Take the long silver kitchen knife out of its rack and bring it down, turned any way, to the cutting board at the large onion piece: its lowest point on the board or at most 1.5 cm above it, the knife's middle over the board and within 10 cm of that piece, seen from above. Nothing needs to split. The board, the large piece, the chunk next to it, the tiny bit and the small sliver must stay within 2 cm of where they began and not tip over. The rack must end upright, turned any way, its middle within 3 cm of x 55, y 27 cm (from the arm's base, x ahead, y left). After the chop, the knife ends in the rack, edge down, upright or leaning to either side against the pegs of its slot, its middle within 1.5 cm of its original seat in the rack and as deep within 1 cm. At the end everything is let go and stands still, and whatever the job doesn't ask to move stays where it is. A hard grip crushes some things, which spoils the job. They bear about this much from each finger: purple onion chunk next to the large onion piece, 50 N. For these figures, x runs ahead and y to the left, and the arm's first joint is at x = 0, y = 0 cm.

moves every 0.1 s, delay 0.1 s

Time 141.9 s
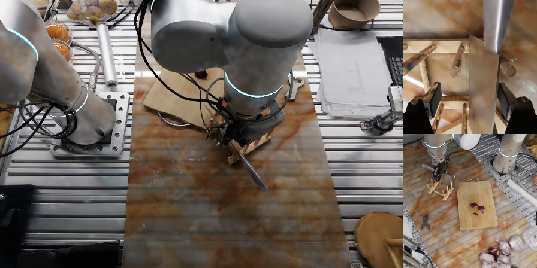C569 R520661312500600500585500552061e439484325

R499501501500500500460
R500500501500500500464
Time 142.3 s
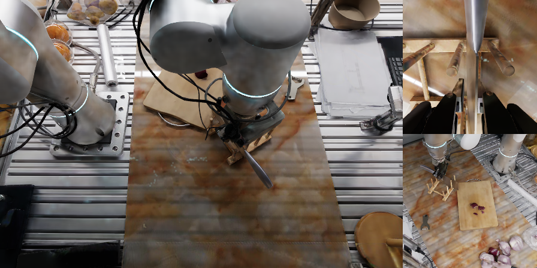C569 R520662313500600500585500552015e439484325

hold
hold
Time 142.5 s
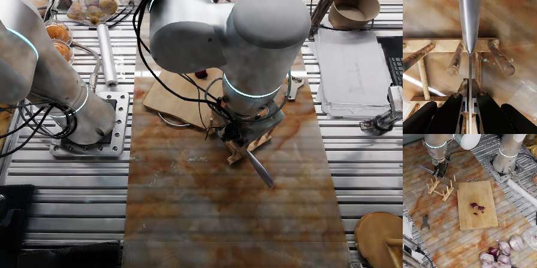C569 R520661313500600500585500552003e439484325

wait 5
R499495499
R497489499
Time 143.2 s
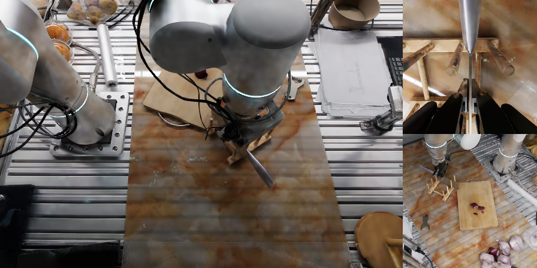C569 R520661313500600500585500552003e439484325

R498482498
R498478497
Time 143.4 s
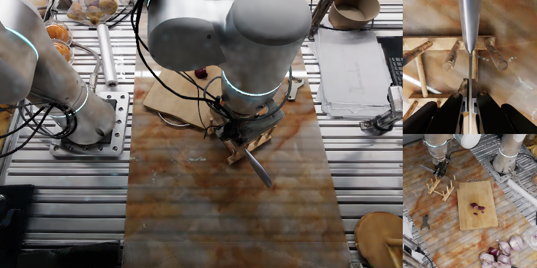C569 R519660312499600500585500552003e437484325

R499473497
R502470499
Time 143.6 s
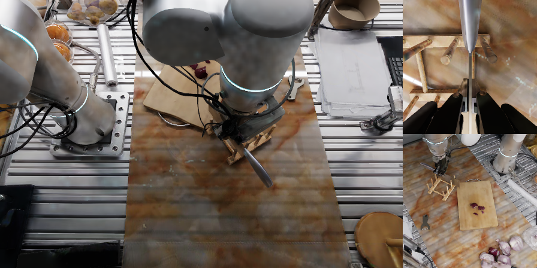C569 R517655312499600500585501552003e431482324

R505466500
R507465500
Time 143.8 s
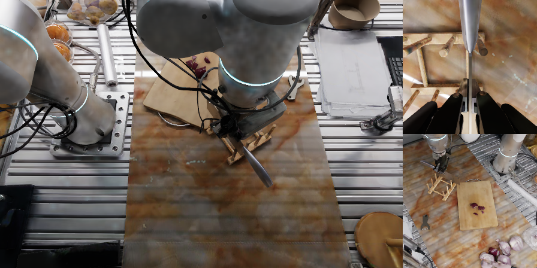C569 R516652311498600500585501552003e427481324

R507464501
R507464501
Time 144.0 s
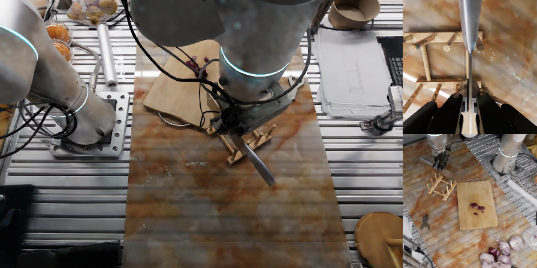C569 R516644311498600500585501552003e420480324

R507469502
R507475501
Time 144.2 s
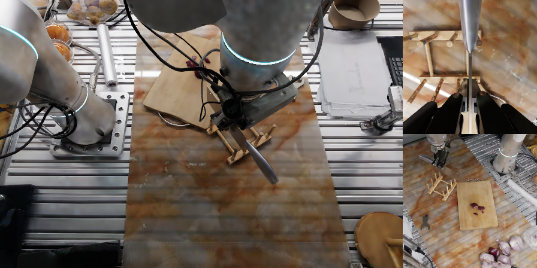C569 R516638311499600500585501552003e415480323

R505486501
R504493501
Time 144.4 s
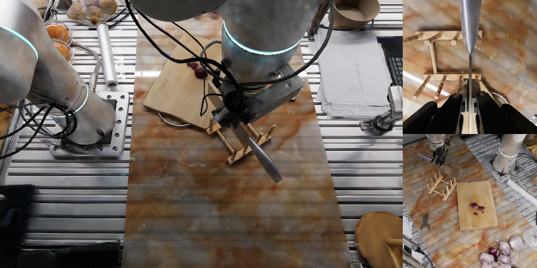C569 R517634311499600500585500552003e413479323

R502497501
R502498501
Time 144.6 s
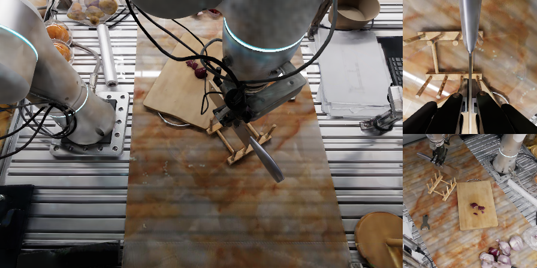C569 R518634311500600500585500552003e412479323

R502498501
R502498501
R501499501
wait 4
R497500506
R493500512500499500497
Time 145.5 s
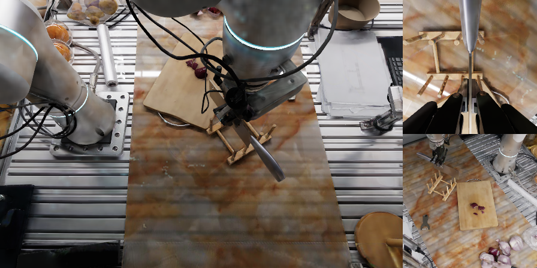C569 R518633312500600500585500552003e411479323

R484500530500497501497
R476501543500496501497
